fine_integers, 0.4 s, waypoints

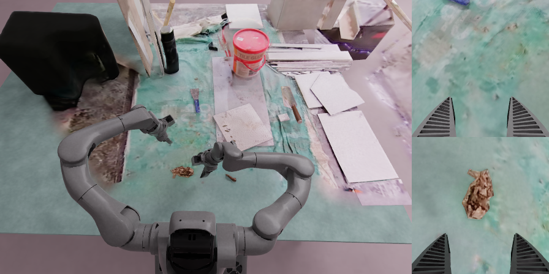R 401 9 62, 17 33 -93, 95 21 25, 106. L 572 215 90, 36 -3 -93, -72 -64 -26, 94. Camera -88 -44 1187, 52 2 -86, 3 -100 -1
40065,876,6225,-18478,-23920,-5678,10582,57207,21485,9010,-26873,12633,-5182,9390

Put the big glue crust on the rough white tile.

40293,5517,5931,-16173,-26538,-2892,10238,55112,27407,9272,-27095,12033,-4551,10024
